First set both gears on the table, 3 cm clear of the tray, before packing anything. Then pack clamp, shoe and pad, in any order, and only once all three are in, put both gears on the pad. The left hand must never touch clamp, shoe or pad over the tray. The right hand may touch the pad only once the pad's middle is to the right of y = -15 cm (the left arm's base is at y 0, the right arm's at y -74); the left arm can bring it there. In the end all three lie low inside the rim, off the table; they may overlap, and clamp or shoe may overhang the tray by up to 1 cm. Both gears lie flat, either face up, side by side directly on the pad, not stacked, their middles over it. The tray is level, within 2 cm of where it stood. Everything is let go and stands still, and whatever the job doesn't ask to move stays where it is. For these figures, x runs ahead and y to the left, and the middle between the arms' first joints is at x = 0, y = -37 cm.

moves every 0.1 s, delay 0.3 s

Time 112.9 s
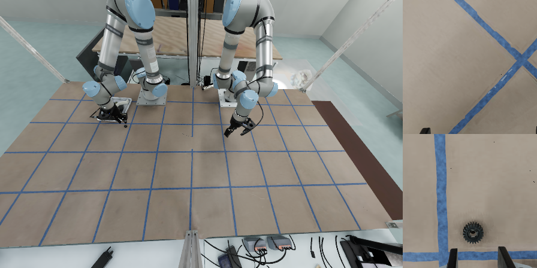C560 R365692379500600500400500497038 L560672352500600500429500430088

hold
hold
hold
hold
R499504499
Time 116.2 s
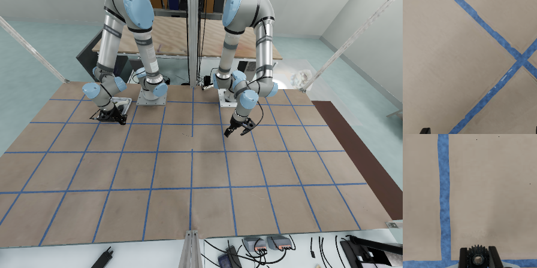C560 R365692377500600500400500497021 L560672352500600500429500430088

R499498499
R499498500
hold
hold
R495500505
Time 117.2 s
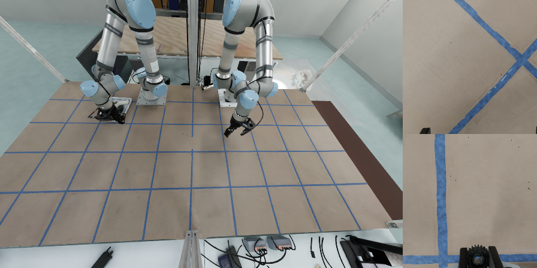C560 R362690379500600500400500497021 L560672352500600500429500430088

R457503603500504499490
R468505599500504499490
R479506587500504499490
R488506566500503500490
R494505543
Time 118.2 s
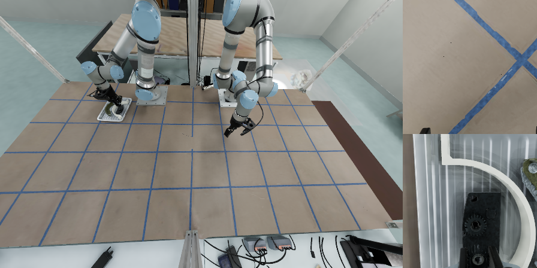C560 R343690421499600500400499503021 L560672352500600500429500430088

R502502501
hold
hold
hold
hold
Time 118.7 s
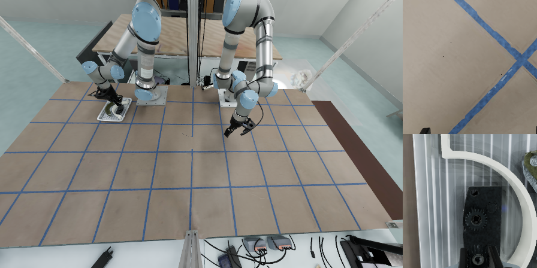C560 R344691422500600500400500503021 L560672352500600500429500430088

hold
R500504499
R500509499
R500511500
R500513500
R501514500
R501511500
R501510500
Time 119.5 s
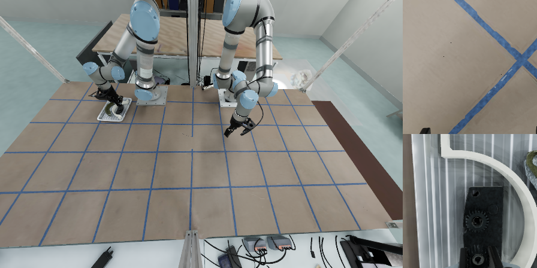C560 R344693422500600500400500503021 L560672352500600500429500430088

R500508500
R500506500
R500504500
R500502500500501499514
R501501500500501499512
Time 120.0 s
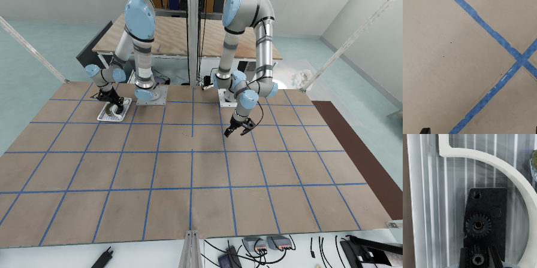C560 R344696422500600500400500503021 L560672352500600500429500430088

R501497500500501499512
R500493500500500500512
R499488499500500500515
R499484499
R499482499500500500540
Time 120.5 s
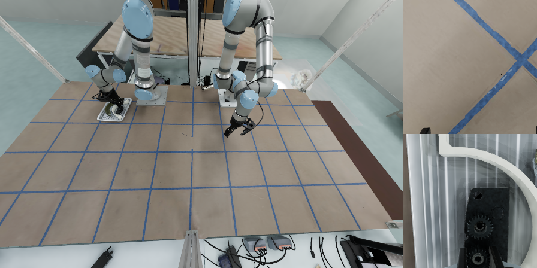C560 R344696422501600500400501503034 L560672352500600500429500430088

R499480500500500500540
R499484500500500500540
R499489500500500501540
R499493500500500501540
R499496500500500501526
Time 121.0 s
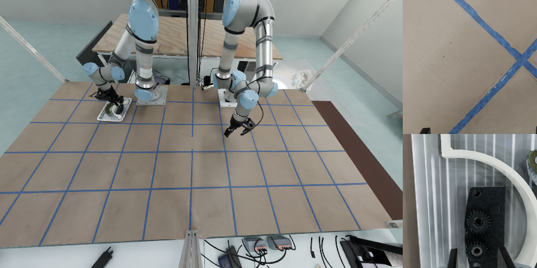C560 R344691422501600500400501504055 L560672352500600500429500430088

R499498500500500500513
R499498500500500500511
hold
hold
hold
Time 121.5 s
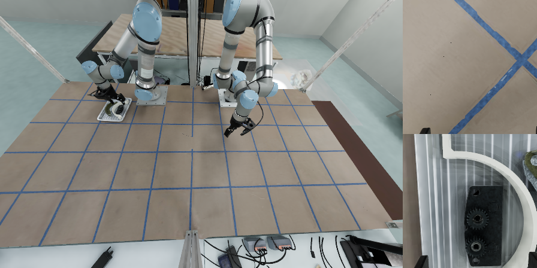C560 R344690422500600500400500504088 L560672352500600500429500430088

hold
R497494500
R489475500
R481449501
R478422503
R480402504
R488397505
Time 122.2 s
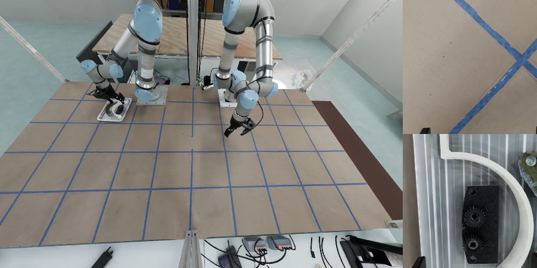C560 R341685422500600500400500504088 L560672352500600500429500430088

R495411505
R500437504
R502462502
R502480501
R501491501
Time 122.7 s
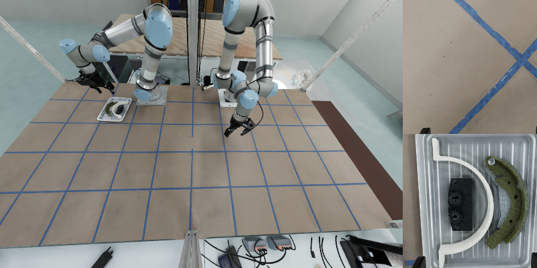C560 R337658423500600500400500504088 L560672352500600500429500430088

R500496500
hold
hold
hold
hold
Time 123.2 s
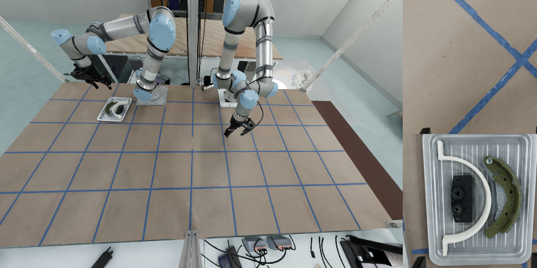C560 R338655424500600500400500504088 L560672352500600500429500430088

hold
hold
hold
hold
hold
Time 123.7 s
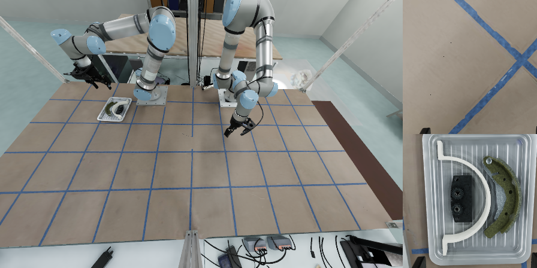C560 R337654423500600500400500504088 L560672352500600500429500430088

hold
hold
hold
hold
hold
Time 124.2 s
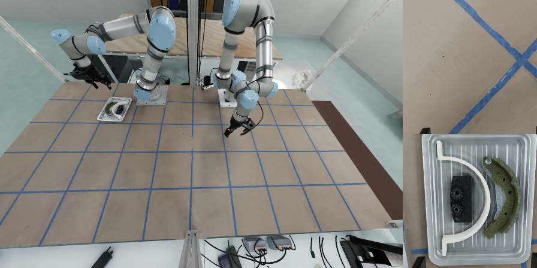C560 R337655423500600500400500504088 L560672352500600500429500430088

hold
hold
hold
hold
hold
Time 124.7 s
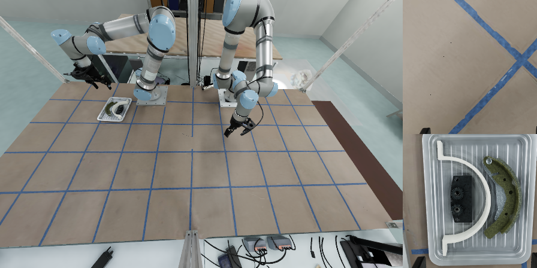C560 R337655423500600500400500504088 L560672352500600500429500430088

done
